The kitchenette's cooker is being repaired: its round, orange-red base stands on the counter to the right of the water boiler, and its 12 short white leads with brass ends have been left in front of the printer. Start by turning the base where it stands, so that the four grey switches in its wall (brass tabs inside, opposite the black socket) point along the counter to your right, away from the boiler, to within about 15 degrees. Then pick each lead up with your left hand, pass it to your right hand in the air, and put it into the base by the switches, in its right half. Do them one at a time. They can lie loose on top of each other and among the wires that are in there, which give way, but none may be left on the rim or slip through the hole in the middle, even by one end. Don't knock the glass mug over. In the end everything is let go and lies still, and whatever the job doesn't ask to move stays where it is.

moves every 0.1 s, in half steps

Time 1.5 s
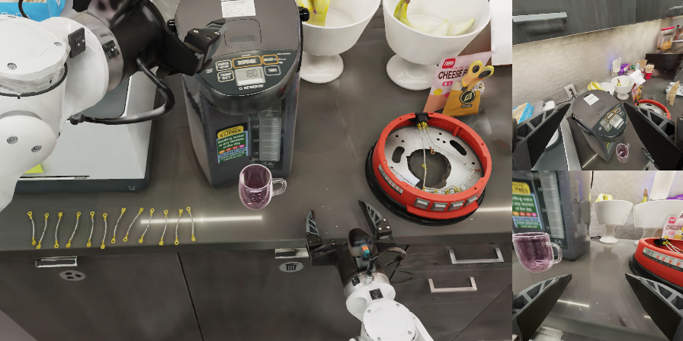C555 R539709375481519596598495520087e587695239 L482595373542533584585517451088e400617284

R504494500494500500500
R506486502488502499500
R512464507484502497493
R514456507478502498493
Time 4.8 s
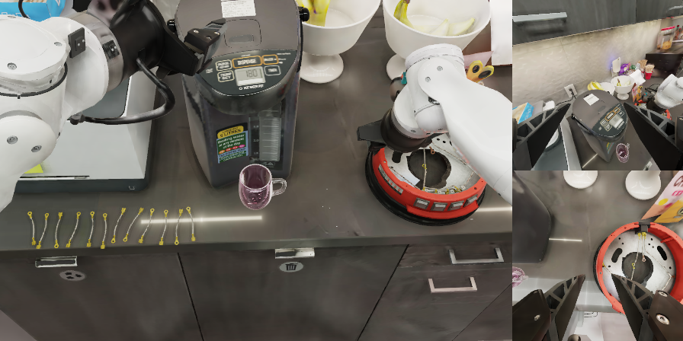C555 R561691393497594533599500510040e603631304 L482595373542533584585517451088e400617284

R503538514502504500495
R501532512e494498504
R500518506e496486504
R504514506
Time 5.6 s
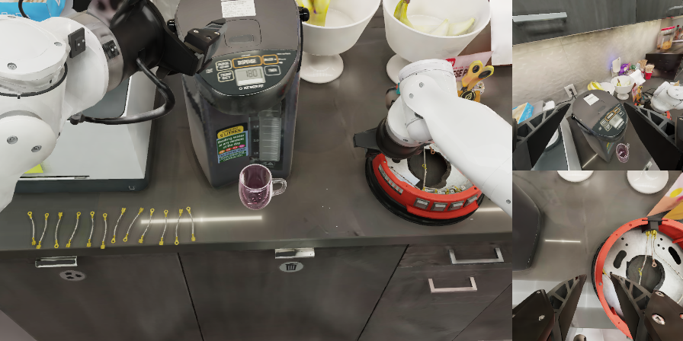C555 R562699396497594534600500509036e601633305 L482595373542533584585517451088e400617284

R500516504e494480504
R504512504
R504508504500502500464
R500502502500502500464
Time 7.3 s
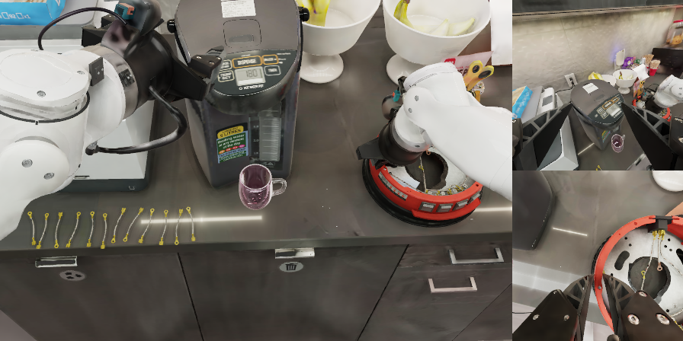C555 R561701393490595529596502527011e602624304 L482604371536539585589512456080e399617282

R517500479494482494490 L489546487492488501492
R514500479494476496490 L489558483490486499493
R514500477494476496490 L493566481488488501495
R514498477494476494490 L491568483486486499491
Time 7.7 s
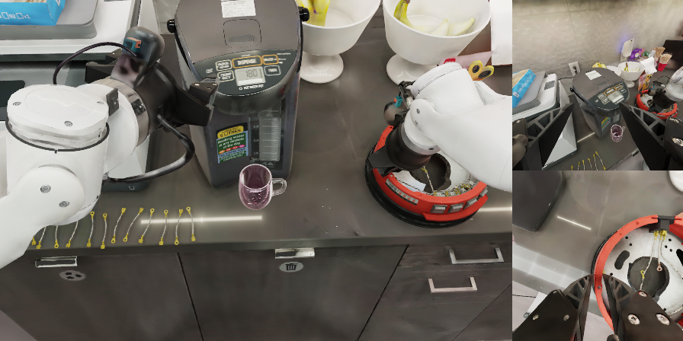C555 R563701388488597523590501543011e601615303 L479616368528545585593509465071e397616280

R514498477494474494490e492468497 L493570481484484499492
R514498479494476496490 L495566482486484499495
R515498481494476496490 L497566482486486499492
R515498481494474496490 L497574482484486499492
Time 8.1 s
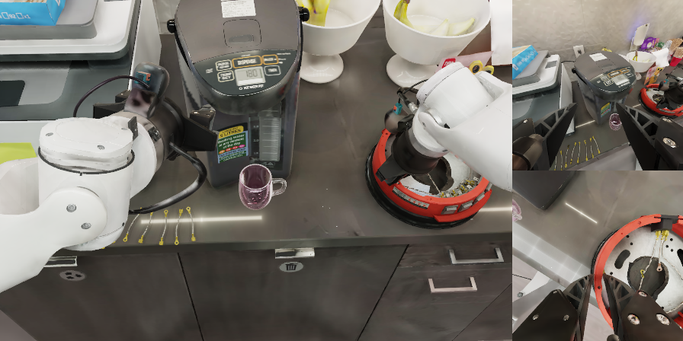C555 R565701383487598516580501560011e600611302 L477629364518553583597504476060e398617281

R515498483496478496490e480462501 L497568484486486501495
R519498483496478494490e476458500 L499568482486486501492e506492506
R525498482495474492490 L499572480486486499492e506490506
R523498486494476494490 L497566484488488501495
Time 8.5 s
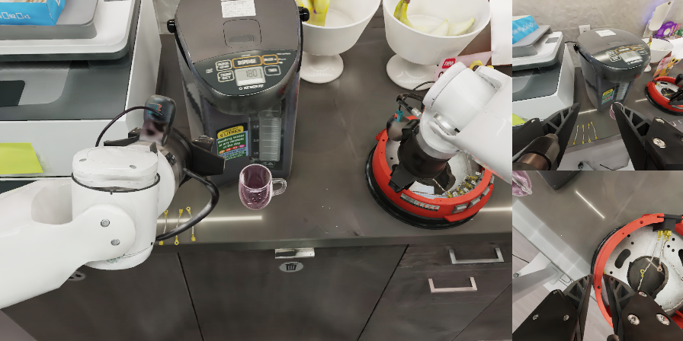C555 R568701380487599511568501573011e597605302 L476643361510561579599502486051e399617282

R523498488496476494490 L499566484488488499493
R523498486496474494490 L499572482488488499494
R521498487496478494490 L499570482488490499500
R523498490498478494490 L501570482488490499494e509492509
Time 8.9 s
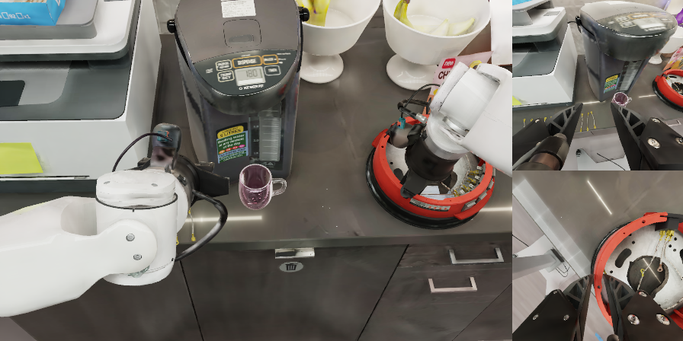C555 R571701377489599506554501584011e596603302 L476656358504567574600499495044e400619285

R525498490499474492490 L501574484488490499494e511486511
R525498490497476492490e488486499 L501564484490492501500
R523498490496476494490 L501564484490490501493
R527498490499474492490 L501572484490488501494
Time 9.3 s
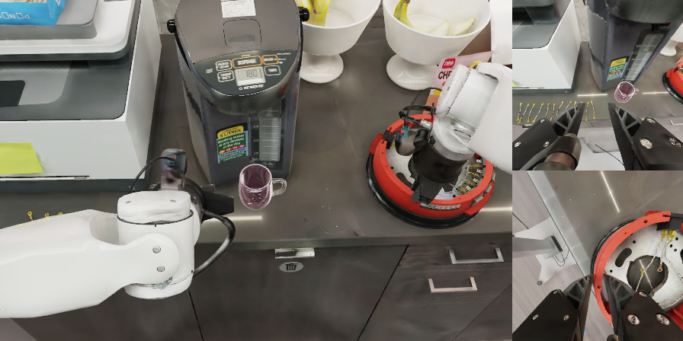C555 R575701374492600503538500593011e594601302 L476669355499572570600499503036e402618287

R527498492499478492490 L503570484490490501500e517496519
R524498494498476494490 L501570484488490499493e519490519
R524498494498474494490 L501568486488488499494
R526498496499476492490 L501564486488488499500
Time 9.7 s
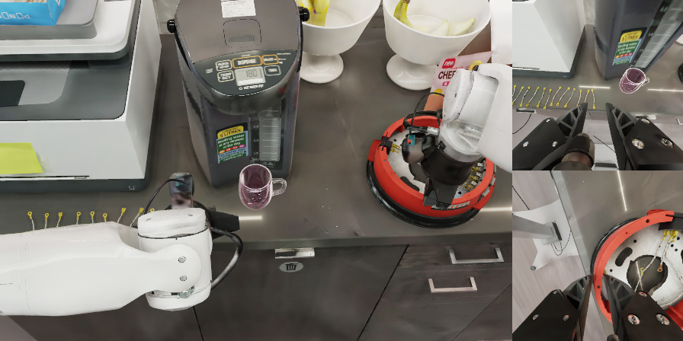C555 R580701373496600500520500598011e594600302 L476683352494577564599498512029e406618291

R526496498499476492490 L501568484488490501493
R526496498501476492490 L499570486490488499493e525500522
R526498500501478492490 L501566486490490499500e525494522
R514498499500488496490 L498536494494494502500
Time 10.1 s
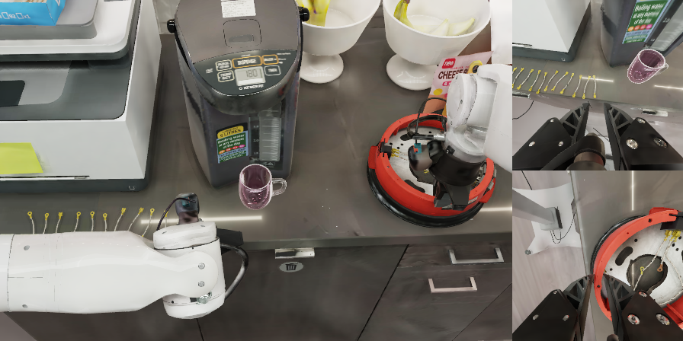C555 R584701372501600500504500600011e594599302 L476695350490581558598499519022e410619295

R512498501500490496490 L500530496494496502494
R514496501500488496490 L500532494494494500494
R514496501500488496490 L501534492494494500500e517490511
R512498501500490496490 L500528494496496500500e517482511
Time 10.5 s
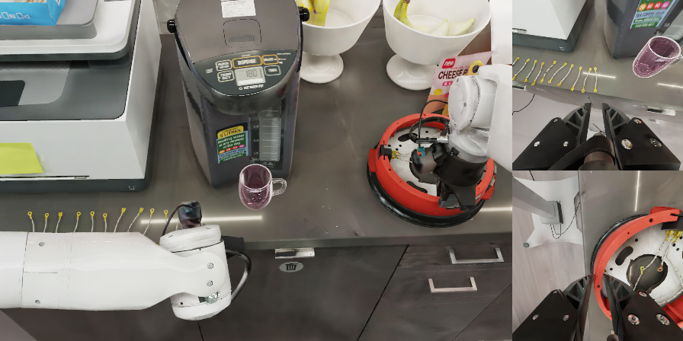C555 R586701372503600500497500600011e594599302 L476701348488583554597499523017e412620297

R510498501500492498490 L498518498498498502500
R508496501500494498490 L498516498498496500500
R508496501500496498490 L500516498
R510498503500496498490 L500518496496498500500e514488507
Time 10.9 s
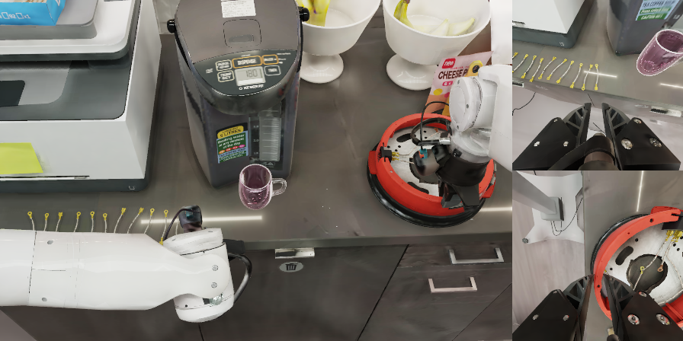C555 R587701372503600500492500600011e594599302 L476704348487584552597499525017e414619299

R510498503500494498490 L500516496e515484509
R508496503 L500508502500498502500
R506496502 L500504500
R504498502
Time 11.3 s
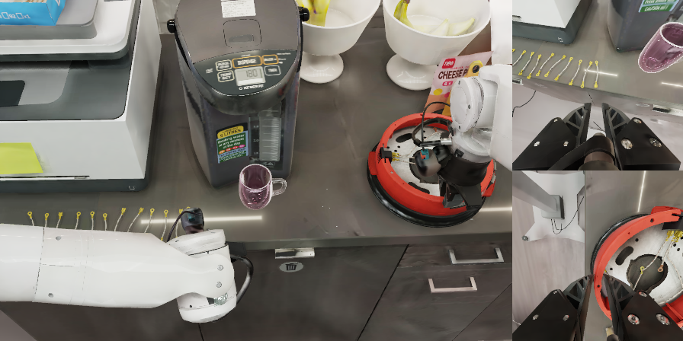C555 R587701372504600500490501599011e594599302 L476706348487585552597500525017e416617300

R504498502
R504496502
R504498502
hold
hold
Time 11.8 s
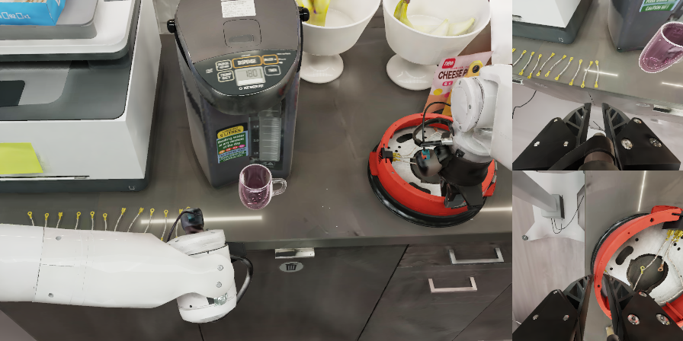C555 R588701372504600500490501600011e594599302 L476706347486585552597500525017e416617300

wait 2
L498502506
L497506512
L499506512
L499504512
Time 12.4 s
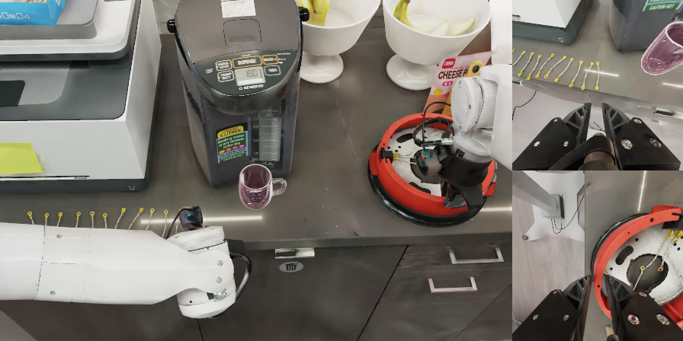C555 R588701372504600500490501600011e594599302 L475707349486585551597500526017e416618300

L499504514
L499504512e504488500
L499504512e506488500
L497502514
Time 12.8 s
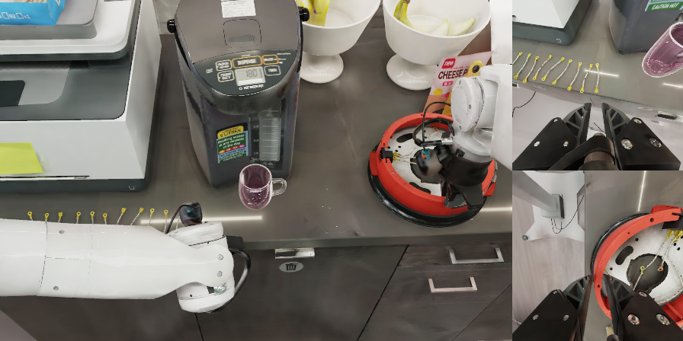C555 R588701372504600500490501600011e594599302 L475708351486585551597500526017e417617300

L497502512
L499504512
L499504514500504500500
L499504512
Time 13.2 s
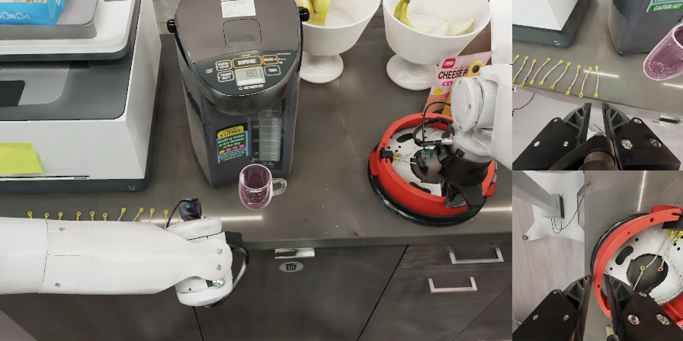C555 R588701372504600500490501600011e594599302 L475709354486585551597500525017e417617300

L497504512
L497504514
L497504512
L499504512
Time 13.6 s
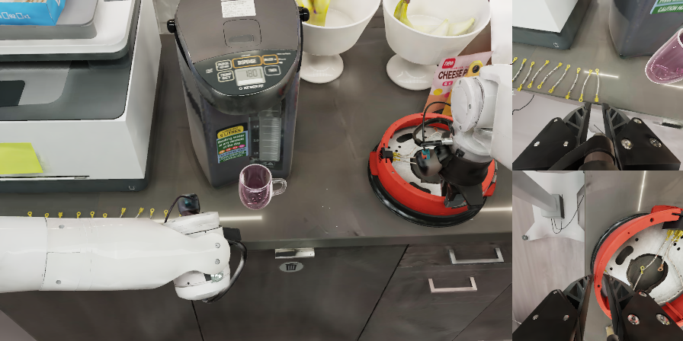C555 R588701372504600500490501600011e594599302 L474709356486585551597500525017e417617300

L499506514
L499504512
L499504512
L499504512
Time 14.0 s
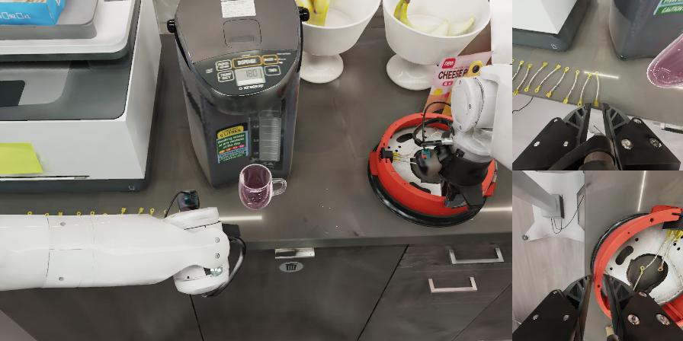C555 R588701372504600500490501600011e594599302 L473710358487585551597500525017e418618301

L499504512
L499504512
L499506514
L499504512500502498500
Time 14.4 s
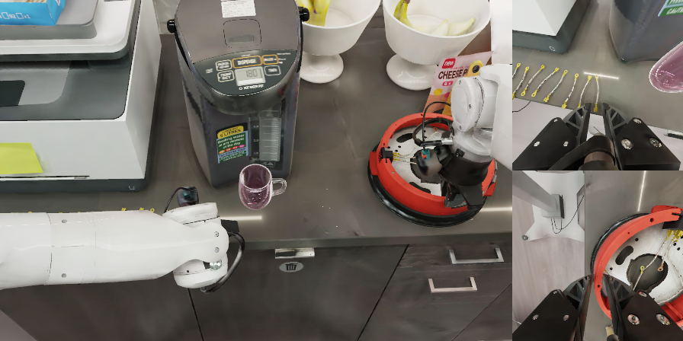C555 R588701372504600500490501600011e594599302 L473711361487585551597500524017e418619301

L499504510
L495504514
L497504512
L497506512
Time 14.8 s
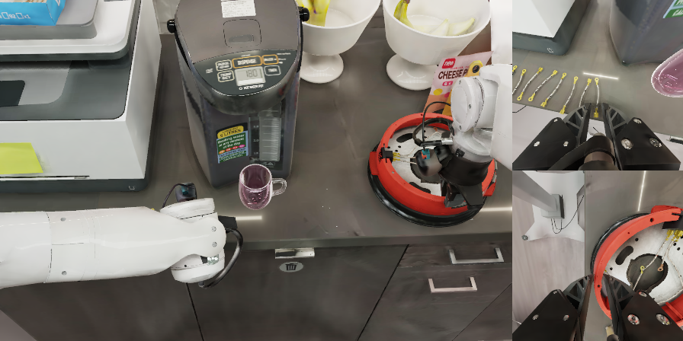C555 R588701372504600500490501600011e594599302 L472712363487585551597500524017e418619301

L499506512500504500500
L499506512
L499508508
L500512506
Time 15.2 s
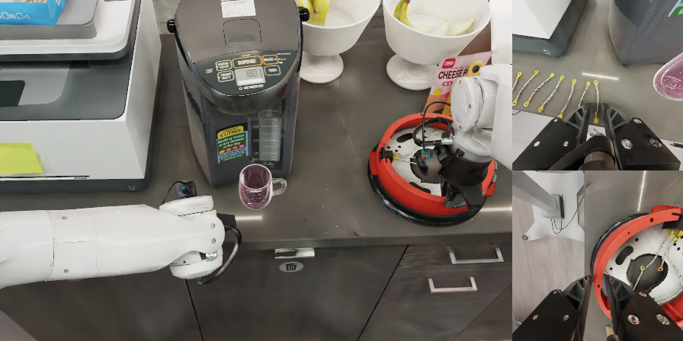C555 R588701372504600500490501600011e594599302 L472714365488585552597500523017e418620302

L500510504
L502508502
L502506502
L502506500
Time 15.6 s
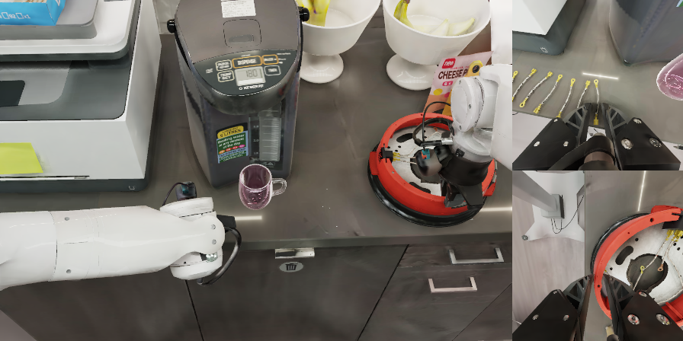C555 R588701372504600500490501600011e594599302 L472715365488585551597500523017e419621302

L502506500
L502506500
L502506502
L502506502
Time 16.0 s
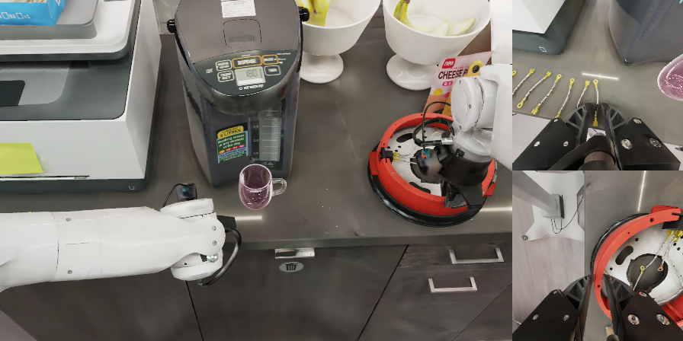C555 R588701372504600500490501600011e594599302 L472716365488585552597500523017e419621302

L500500500
L500500500
hold
hold
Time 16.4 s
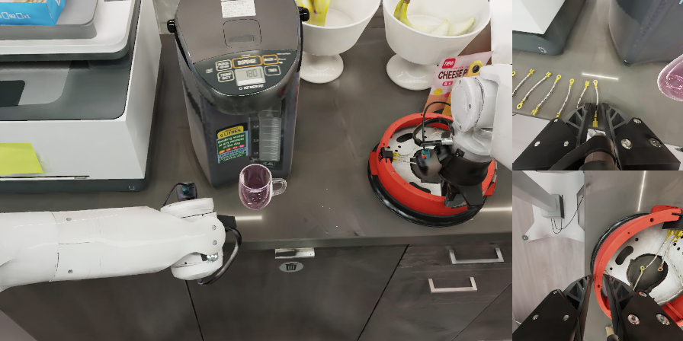C555 R588701372504600500490501600011e594599302 L472716365488585552597500523017e419621302

R500500498500500498523 L500502498
R500500498500500498523 L500502496
R498484496500498500519 L500502496500500500483
R498468494 L500502498500500500483
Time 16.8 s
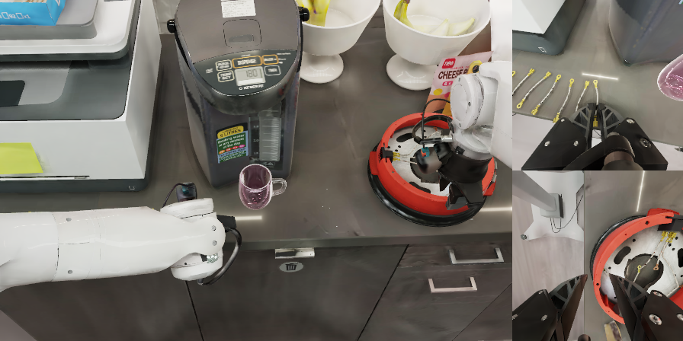C555 R588698373505600501489500599033e594598301 L472716365488585552597500523004e419621302

R496460496498508504500 L500490498500500500494
R492464495497518510500 L500480498
R482470497497528514500 L504460500500500498500
R476474496495532518500 L506448502502500494500
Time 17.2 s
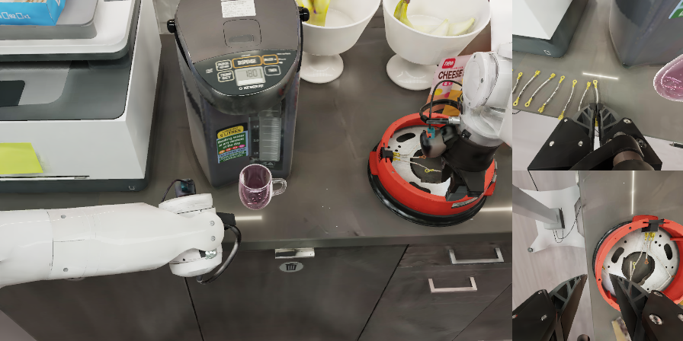C555 R584691372497600499504501600034e595596299 L472711365488585551597499523002e417619301

R464478495495532520500 L510440505505500486499
R460480497495534518500 L514438503506500478499
R446480494495534518500 L518432505508502476499
R440478496495532518500 L518426505508500478499
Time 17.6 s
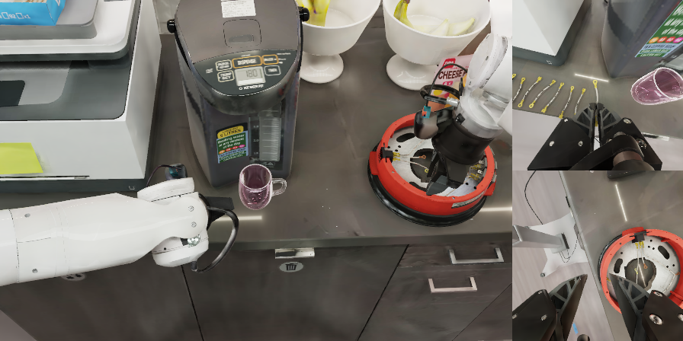C555 R575686372483599498528507596034e596596298 L475700365500584554596485523002e411616296

R442482494495532520500 L522432506508500478499
R446486494495532520500 L524438506508502476499
R452490493495532518500 L528448504506502476499
R454490493495532518500e529514486 L532452504506500476499
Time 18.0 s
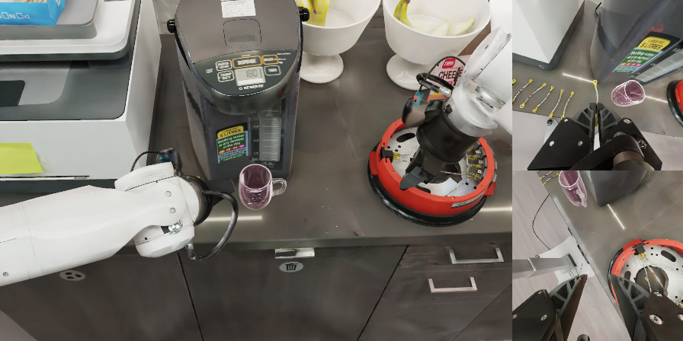C555 R564683372470595501549514586034e598597297 L480689366513581557593469522002e406615291

R456490493495532520496e531518484 L540458503508500476499e483520489
R452492493495532520500 L546462501508500474499e486524493
R453494491495530518500 L554474498506500474499
R453492489495530520500 L558478498506500476499
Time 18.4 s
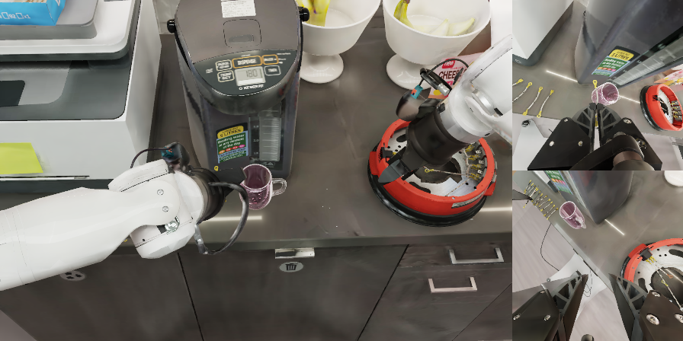C555 R555680372458590508565524572031e604600293 L489682367526575561586453521002e405618290

R455490491493532520500 L566484497506502476499
R455492491493532520500e513496483 L573490495506502476499
R455492491495530518500e507488482 L577494493506502476499
R461496489495530516500 L579494493506504478499e518542523
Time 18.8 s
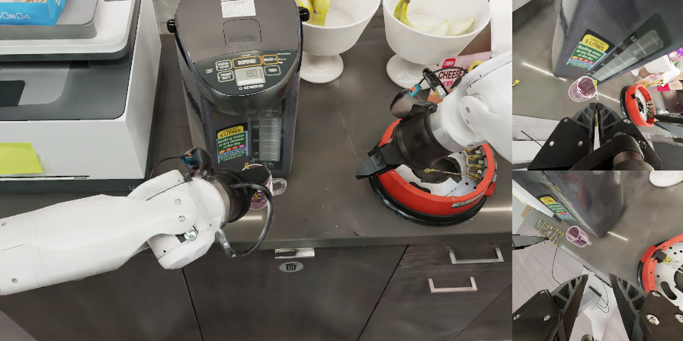C555 R545677372448584517576536554031e607600290 L503680367538566564577438518002e407622293

R459494489493530518500 L579496493504504478499e520546523
R459494487493530518500 L577498493504502476499
R461494489495528516500 L571496495506500478499
R467498488495524514500e499484486 L558496496503502482499
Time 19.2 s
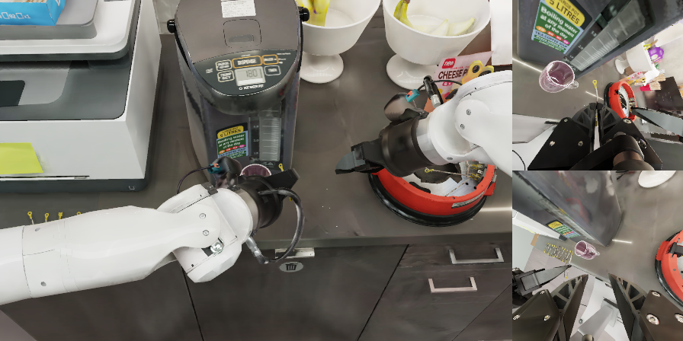C555 R538675372443578525580547537031e610600287 L515679366547559566568428516002e411629298

R473500488495518510500e497484490 L548496497503502484499
R489506491496510504500 L526496500503500490499
R489504491496508504500 L524498498502500494499
R488502493498510506500 L524494500503500492499e510524507
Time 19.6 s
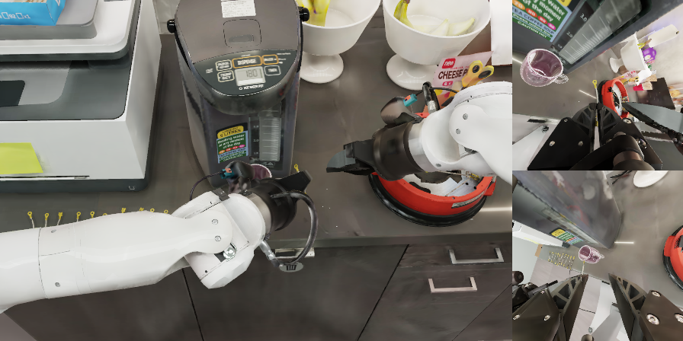C555 R534674371441575531581552527031e609598285 L523679366552553567562422514002e414632300

R487502491498508506500 L526494498503502492499e510526505
R489504491496506504500 L520498499500500494499
R490504493496506504500 L518496501500500494499
R490504493498506504500 L518494501502500494499
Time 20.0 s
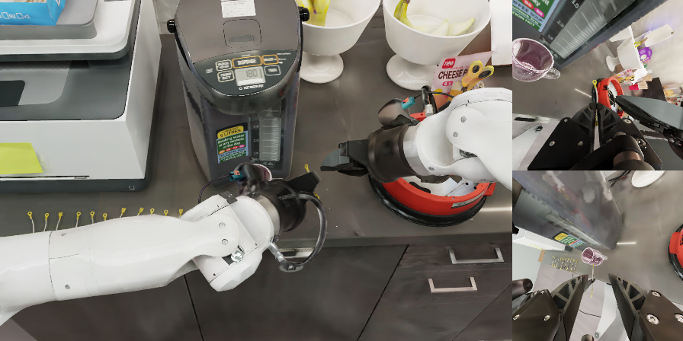C555 R532673371441573533580555522031e610597285 L526678365554551567558420514002e416635301

R490504493498506504500 L516496501502500494499
R491504491498506504500 L518496499502502494499
R494504494 L510496501
R499506492 L504496500
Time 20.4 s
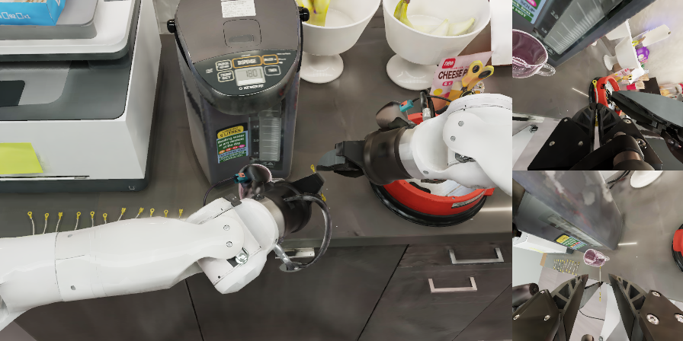C555 R530673371440572535580557519031e610597284 L529678365556549567556418513002e417637301

R500506494 L502496502
R500506494 L502496502
R500506494 L502496502
R500506494 L502496502
R500504496
hold
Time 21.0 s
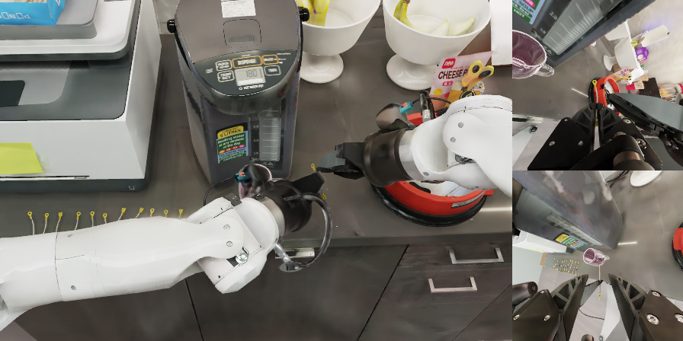C555 R530673370440572535580557519031e610597284 L529678365556549567556418513002e417637301

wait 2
R492512505500500500491
R485522511500500500491
R481526513500500500489
R481524515500500500494
